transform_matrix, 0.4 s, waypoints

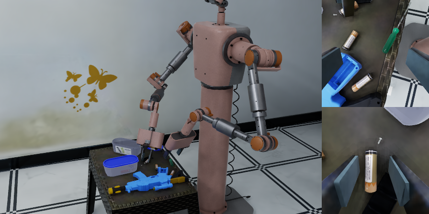R 440 59 21, 31 29 -91, 72 -69 2, 35. L 333 165 87, 19 -46 -86, -96 -26 -7, 78. Camera 934 1684 941, -32 -88 -34, -94 34 0
right matrix: 0.623 0.719 0.307 0.440 0.657 -0.695 0.293 0.059 0.424 0.019 -0.905 0.021; gripper: 0.035
left matrix: 0.195 -0.961 0.194 0.333 -0.846 -0.265 -0.463 0.165 0.497 -0.074 -0.865 0.087; gripper: 0.078

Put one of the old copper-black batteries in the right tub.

right matrix: 0.633 0.715 0.296 0.437 0.649 -0.699 0.300 0.061 0.421 0.002 -0.907 0.015; gripper: 0.007
left matrix: 0.195 -0.961 0.195 0.333 -0.846 -0.265 -0.463 0.166 0.496 -0.074 -0.865 0.086
